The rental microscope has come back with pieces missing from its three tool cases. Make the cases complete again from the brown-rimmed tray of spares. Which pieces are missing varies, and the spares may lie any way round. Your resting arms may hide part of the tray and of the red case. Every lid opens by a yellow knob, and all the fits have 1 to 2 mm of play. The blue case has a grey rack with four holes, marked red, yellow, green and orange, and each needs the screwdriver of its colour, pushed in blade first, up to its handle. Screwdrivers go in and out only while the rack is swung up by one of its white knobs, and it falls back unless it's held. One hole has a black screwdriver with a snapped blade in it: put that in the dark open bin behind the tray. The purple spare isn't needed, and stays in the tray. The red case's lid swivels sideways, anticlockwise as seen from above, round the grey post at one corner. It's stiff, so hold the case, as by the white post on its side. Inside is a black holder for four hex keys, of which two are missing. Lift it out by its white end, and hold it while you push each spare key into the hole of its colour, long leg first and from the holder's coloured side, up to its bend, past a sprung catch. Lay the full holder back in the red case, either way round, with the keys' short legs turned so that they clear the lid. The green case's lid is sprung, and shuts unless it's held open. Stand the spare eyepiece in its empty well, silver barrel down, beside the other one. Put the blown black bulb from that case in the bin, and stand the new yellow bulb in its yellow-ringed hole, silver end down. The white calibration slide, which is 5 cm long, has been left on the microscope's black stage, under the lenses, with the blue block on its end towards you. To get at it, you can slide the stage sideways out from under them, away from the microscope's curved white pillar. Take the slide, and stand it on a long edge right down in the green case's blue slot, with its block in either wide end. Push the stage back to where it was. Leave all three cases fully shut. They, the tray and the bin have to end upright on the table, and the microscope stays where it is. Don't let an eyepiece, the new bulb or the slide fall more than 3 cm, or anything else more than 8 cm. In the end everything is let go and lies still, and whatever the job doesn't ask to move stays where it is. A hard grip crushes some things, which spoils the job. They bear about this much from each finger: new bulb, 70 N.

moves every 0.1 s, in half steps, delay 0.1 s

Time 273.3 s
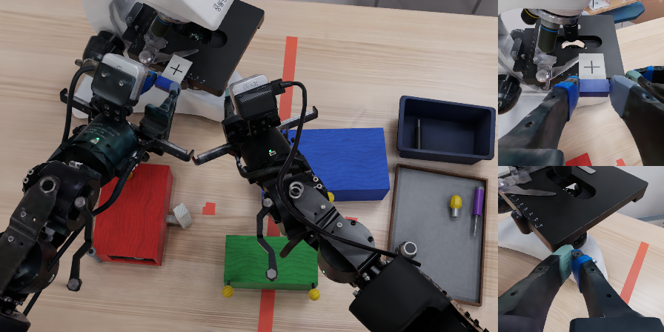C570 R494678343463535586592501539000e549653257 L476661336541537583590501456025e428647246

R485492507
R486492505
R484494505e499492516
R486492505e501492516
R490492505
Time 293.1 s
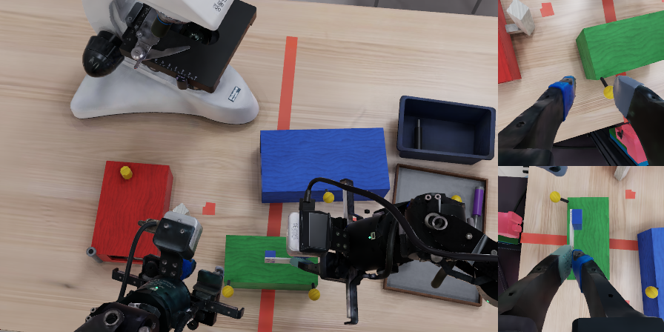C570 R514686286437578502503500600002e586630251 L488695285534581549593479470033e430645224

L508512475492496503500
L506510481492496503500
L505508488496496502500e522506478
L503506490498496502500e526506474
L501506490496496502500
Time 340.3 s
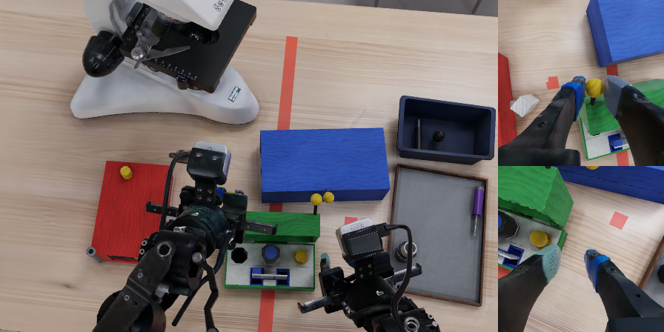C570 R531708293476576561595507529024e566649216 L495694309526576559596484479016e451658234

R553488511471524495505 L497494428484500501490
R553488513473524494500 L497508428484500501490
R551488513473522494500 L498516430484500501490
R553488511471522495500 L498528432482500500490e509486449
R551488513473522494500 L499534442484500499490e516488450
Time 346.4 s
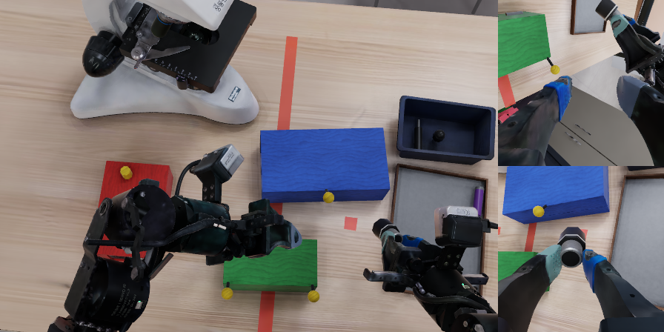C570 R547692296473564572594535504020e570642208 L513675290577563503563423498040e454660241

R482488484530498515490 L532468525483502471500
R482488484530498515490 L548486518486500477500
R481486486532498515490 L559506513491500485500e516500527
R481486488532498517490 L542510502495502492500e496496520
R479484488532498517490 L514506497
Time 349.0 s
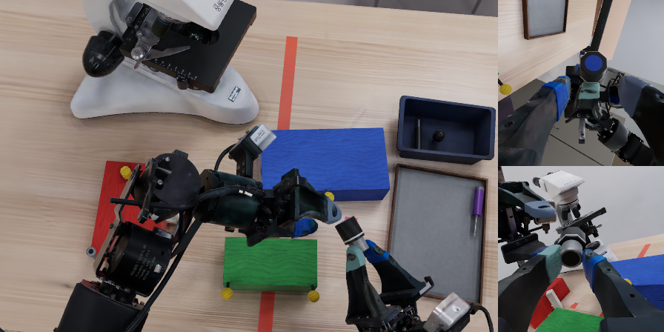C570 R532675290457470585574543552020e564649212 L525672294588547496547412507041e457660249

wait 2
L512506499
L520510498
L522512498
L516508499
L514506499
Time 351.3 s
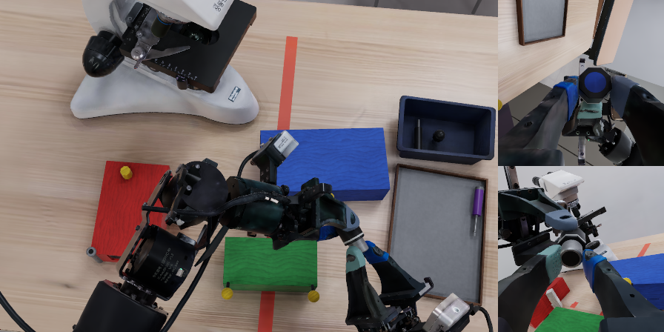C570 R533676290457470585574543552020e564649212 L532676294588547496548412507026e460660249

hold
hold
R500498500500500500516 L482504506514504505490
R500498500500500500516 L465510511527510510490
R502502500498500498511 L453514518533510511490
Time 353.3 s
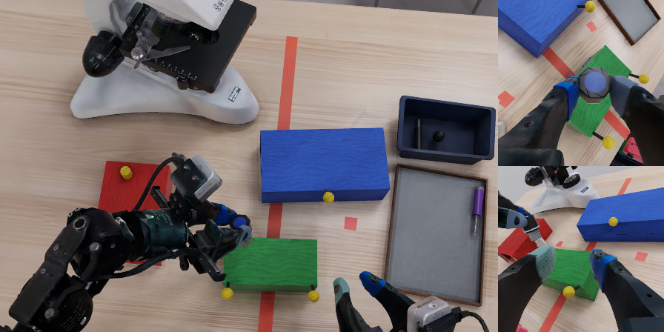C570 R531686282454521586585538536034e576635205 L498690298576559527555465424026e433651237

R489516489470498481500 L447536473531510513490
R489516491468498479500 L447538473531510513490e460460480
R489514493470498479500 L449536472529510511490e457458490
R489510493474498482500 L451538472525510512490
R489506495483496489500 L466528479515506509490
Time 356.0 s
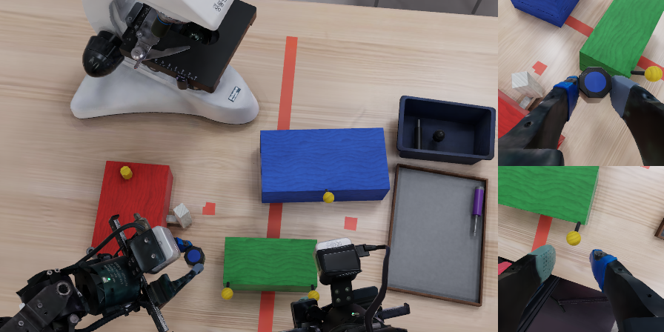C570 R523699276483590540597509521034e568648214 L483700291573556539548500412026e422639232

R495526511
R493518511e477510494
R493514509e477508492
R495512509
R494514505
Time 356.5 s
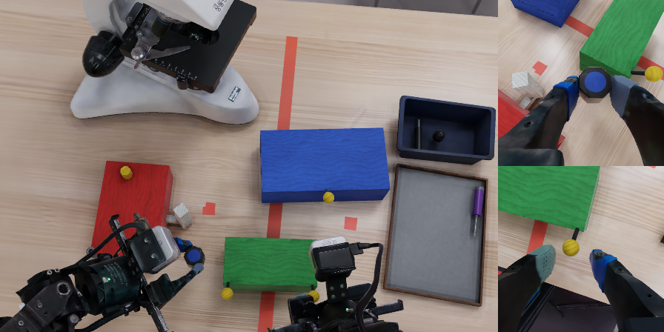C570 R523704277483590540597509521034e564649214 L483700291573556539548500412026e422639232

R497512508
R497512510
R497506510
R497500506
R496498504502500502473
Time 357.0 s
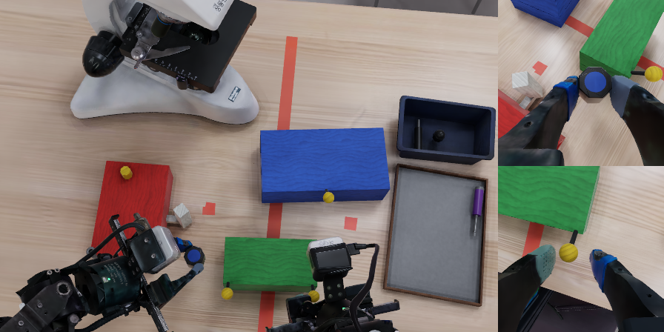C570 R523707278484590540597509520034e563650214 L483700291573556539548500412026e422639232

R496498504502500502473
R496498504502500502486
R498498504500500502493
R498498504500500500493
R498498504502500500493
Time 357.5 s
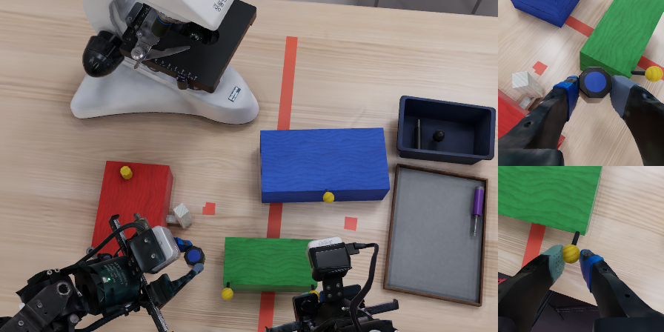C570 R522707278483590540597509521015e563650214 L483700291573556539548500412026e422639232

R498498504
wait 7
R500476520508500499490
R501452536514500499490
R503442558520500498490
R502448568520498500490
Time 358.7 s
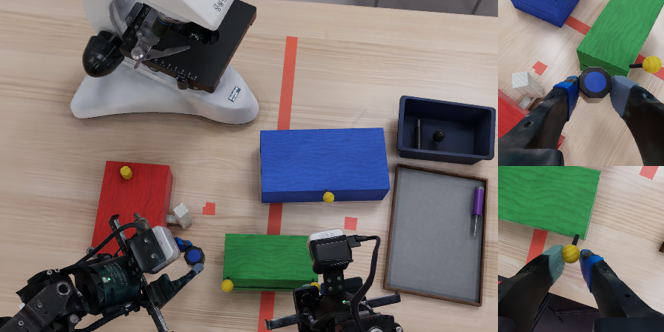C570 R522702281484589543598508521015e563651216 L483700291573556539548500412026e422639232

R503460576520500500490
R501468582520500500490e481518536
R503486578518500498490e477518536
R501498576516500501490
R503510574514500499490
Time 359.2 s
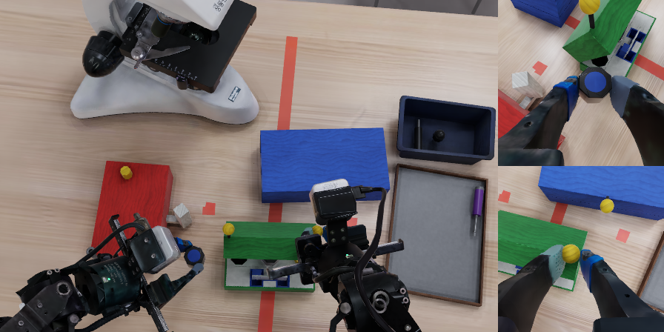C570 R523694300484580558597504522015e560654224 L483700291573556539548500412026e422639233

R503520572514500499490
R501526558512500499490 L526502504e507510509
R502526542508500499490 L547504506e519524510
R501522530506500499490 L555502507
R502518522504500500490 L549498506
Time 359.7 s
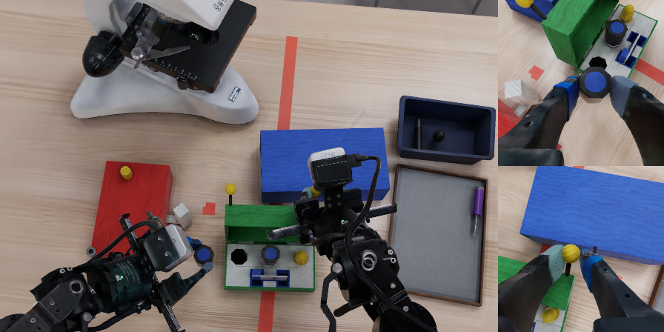C570 R523699314484572567597501522015e557656231 L488701292572557539548500412026e424641234

R501512514 L530500503
R501506506 L522506504
L519512506500500498490
L516514505
L512512503
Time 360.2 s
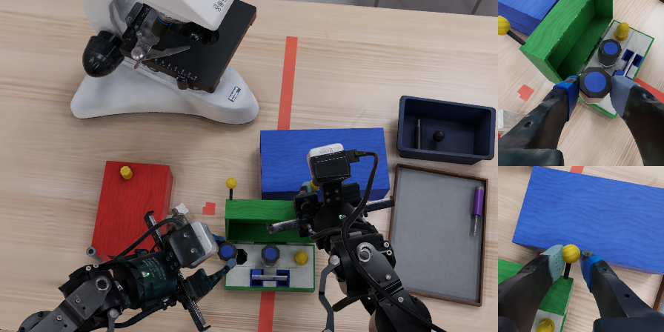C570 R523701317484572568597500522015e556657233 L494702293573556540548500412026e428646235

L514510503
L514510503
L514510503
L510508501
L506504501
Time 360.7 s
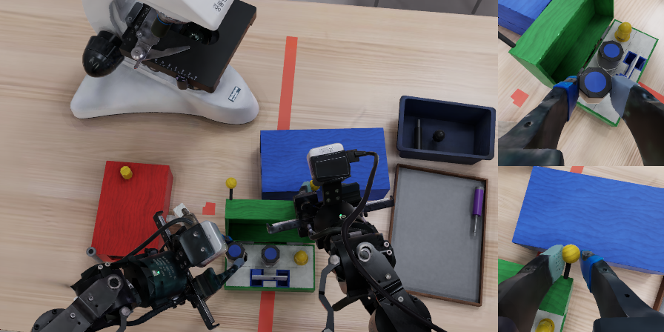C570 R523701317484572568597500522015e556657233 L497705294573556539548499412026e430648236

L504502500
L504500500
L506498499
L504498500
hold
hold
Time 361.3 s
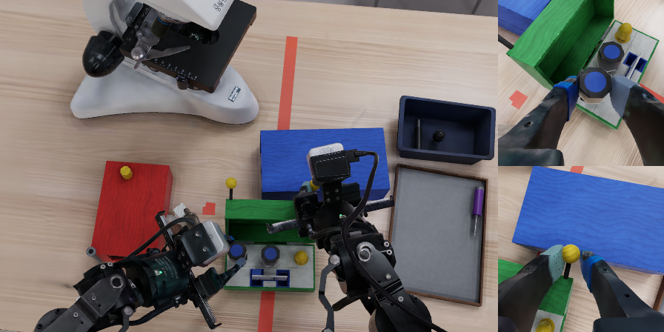C570 R523701317484572568597500522015e556657233 L497705294573556539548499412026e431649236

hold
L502504500
L504506500
L504508498
L502508498
L500506500
hold
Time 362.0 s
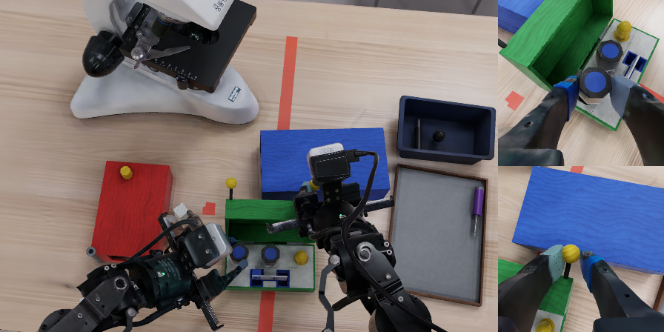C570 R523701317484572568597500522015e556657233 L498707293573556539548500412026e432649236

hold
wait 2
L500502500
L498506500
L494508501
L490506501
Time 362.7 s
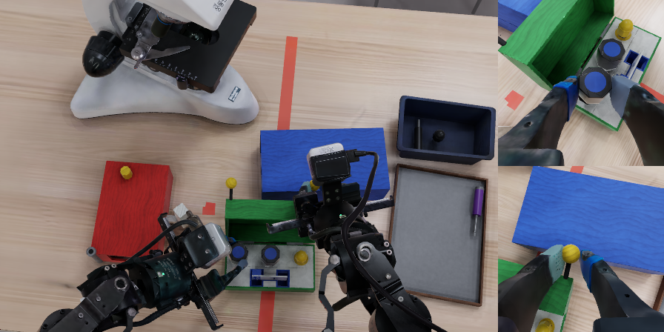C570 R523701317484572568597500522015e556657233 L498707294573556540548500412026e432650236

L494506499
L499506494
L500512496
L500516498
L502520500
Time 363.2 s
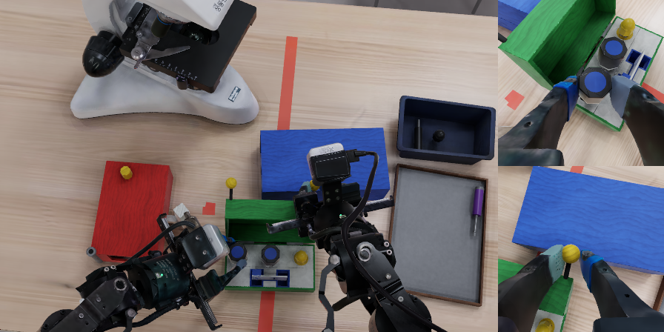C570 R523701317484572568597500522015e556657233 L498708294573555540548500412026e432650236

L502520500
L502514502
L500506500
hold
hold
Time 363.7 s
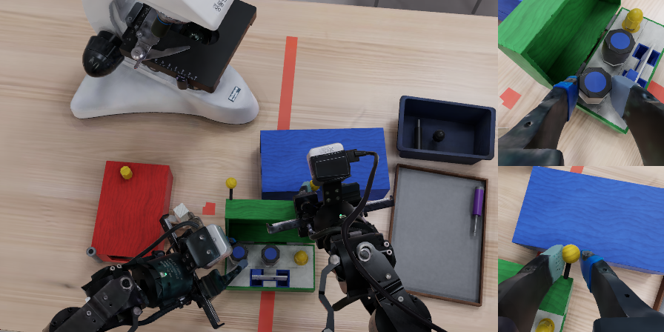C570 R523701317484572568597500522015e556657233 L498711295572556540548500412026e434651237

hold
L500500498500500500514
L500500500500500500509
L500502500500500500506
hold
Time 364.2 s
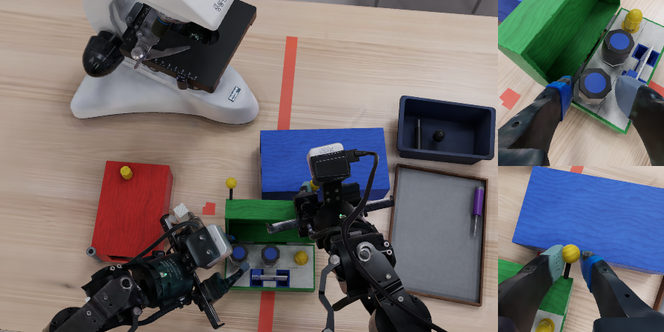C570 R523701317484572568597500522015e556657233 L498711294573556540548500412035e434651237

hold
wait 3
L489478495
L479454492
R501490484496500500490 L453454492
R499478468492500501490 L435468494
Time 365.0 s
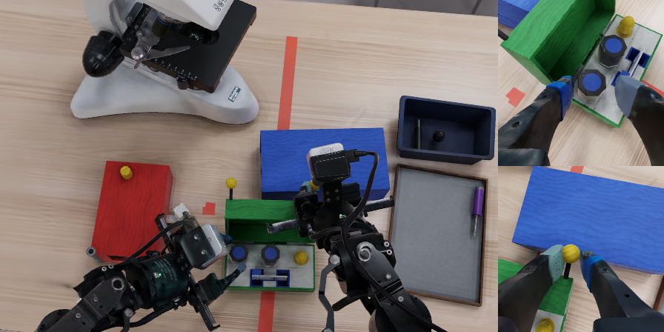C570 R523701316484572567597501522015e556657232 L496706293573556540548500412035e431649236

R498474458490500501490 L427478493
R499478446488500499490 L455486496
R498480436486500499490 L486494499
R497488426484500501490 L502496500
R497496424484500501490
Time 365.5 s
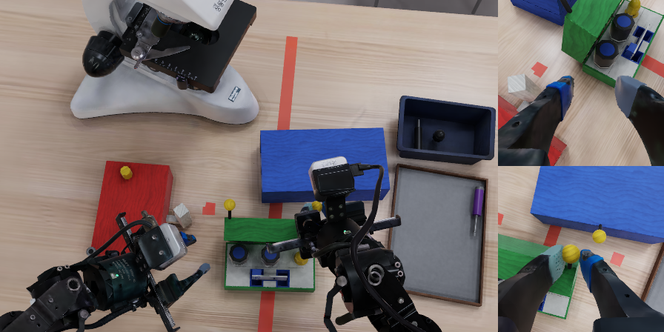C570 R523695305484579560597503522015e559655227 L485703292572557540548501412035e424642235

R497510422482500502490
R499518422482500500490
R499530428482498500490
R498534438482498500490
R499534448484500499490
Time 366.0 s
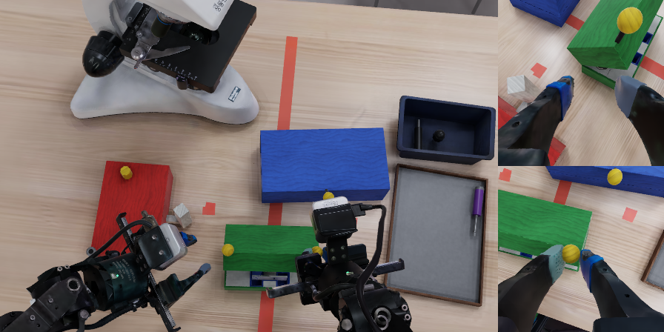C570 R523696290483584551597506522015e561653219 L485703292573556540548500412035e424642235

R498528460486500499490
R499530466488498499490
R500530474490498501490
R500524482494500501490
R499514492
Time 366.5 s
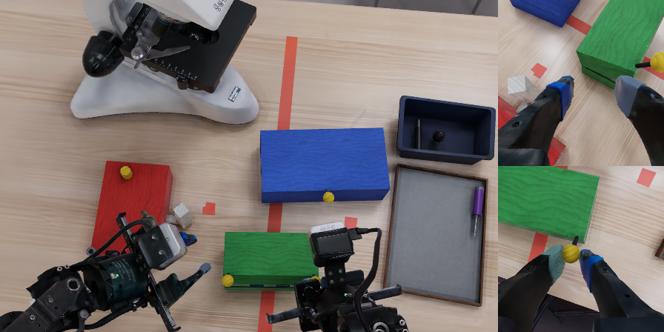C570 R522702281483589541597509522015e562651216 L485703292573556540548500412035e424642234

R500510496500500500490
R497510494
R497510494500500500490
R497510494500500500490
R498506498500500500518
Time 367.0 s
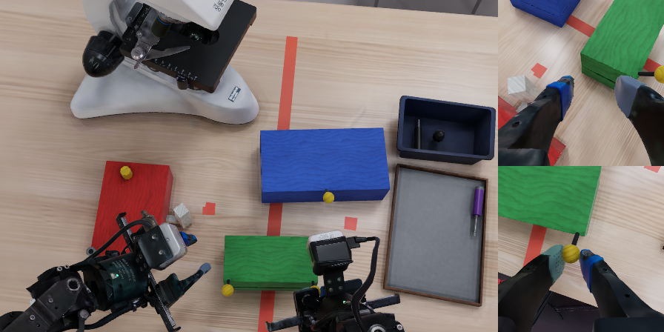C570 R522705279483590539597509521015e562651215 L485703292573556540548500412035e424642234

R498502502500500500518
R498500502500500500514
hold
hold
hold
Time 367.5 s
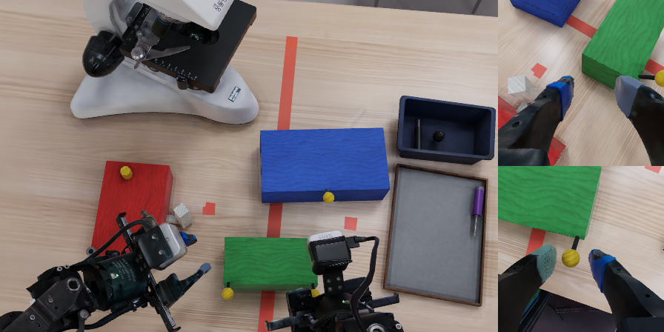C570 R522706280483590539597509521032e562651215 L485703292573556540548500412035e424642234

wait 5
R505476491
R511452487
R530440495
R546444502
R561446513
R570448518
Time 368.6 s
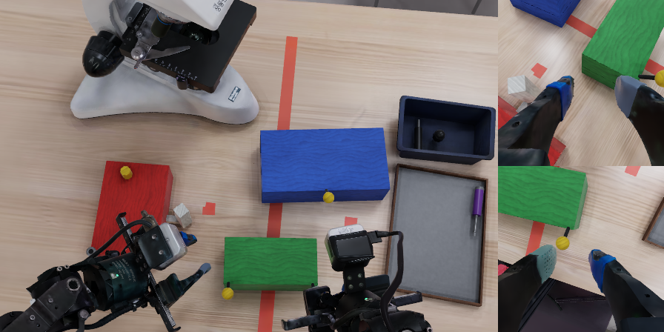C570 R528695279482590539597510521032e567648214 L485703292573556540548500412035e424642234

R549468514
R522488504
R499500494
R498500496
hold
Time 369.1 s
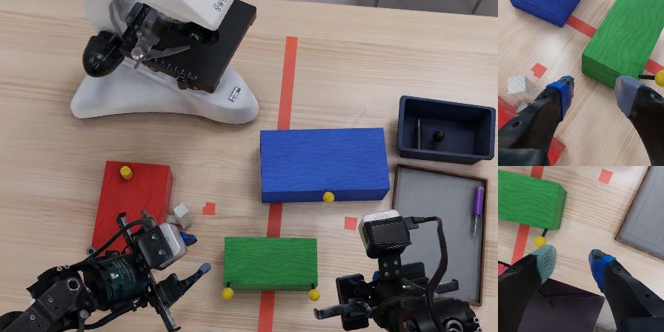C570 R535690281484590540597509521032e572645214 L485703292573556540548500412035e424642234

hold
hold
hold
hold
hold
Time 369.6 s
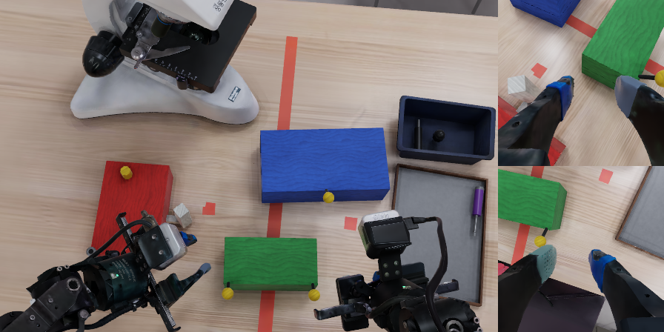C570 R535690281483590539597509521032e572645214 L485703292573556540548500412035e424642234

hold
hold
hold
hold
hold
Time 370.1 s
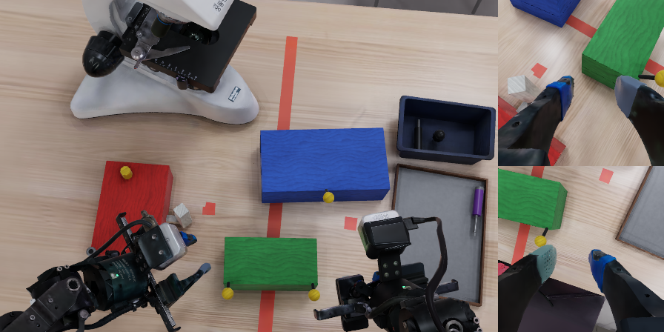C570 R535690281483590539597509521032e572645214 L485703292573556540548500412035e424642234

hold
hold
hold
hold
hold
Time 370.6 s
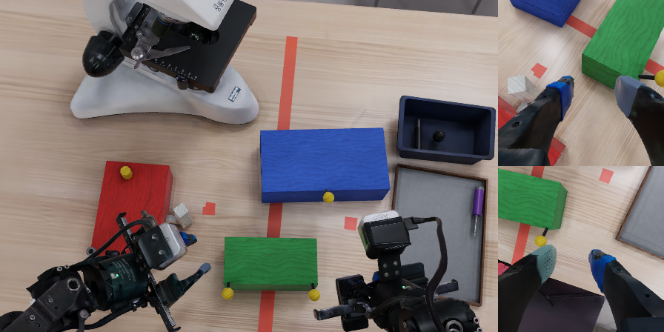C570 R535690281483590539597509521032e572645214 L485703292573556540548500412035e424642234

done
